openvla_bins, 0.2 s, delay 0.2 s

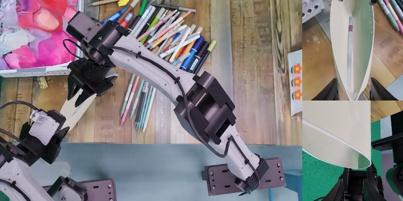R -187 -4 929, -55 65 52, 73 68 -9, 22. L -234 67 963, 41 -44 80, 83 55 -12, 34. Camera 1044, 0 -19 -98

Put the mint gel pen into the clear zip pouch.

140 125 126 167 142 112 69 128 128 128 128 128 128 60
